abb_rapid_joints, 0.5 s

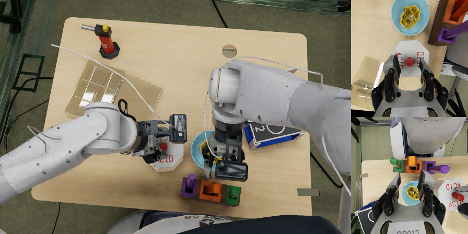R joints 24 -95 -63 -83 -88 -34 -72, 252 -51 144, -68 1 -73, 4 100 -3, 45. L joints 56 -37 -31 -118 35 -28 -55, 318 97 109, 7 -52 -85, -99 -14 0, 50. Camera 125 50 1030, 29 2 -96, 8 -100 0
T_ROB_R: MoveAbsJ [24.1,-95.5,-63.1,-83.5,-87.6,-34.5,-71.7], vmax, fine, tool0;
T_ROB_R: g_MoveTo 45.4;
T_ROB_L: MoveAbsJ [56.2,-37.3,-31.3,-117.7,35.1,-28.3,-55.3], vmax, fine, tool0;
T_ROB_L: g_MoveTo 50.0;

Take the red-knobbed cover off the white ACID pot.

T_ROB_R: g_MoveTo 45.8;
T_ROB_L: MoveAbsJ [56.3,-37.6,-31.2,-117.4,35.3,-28.3,-55.2], vmax, fine, tool0;
T_ROB_L: g_MoveTo 8.2;
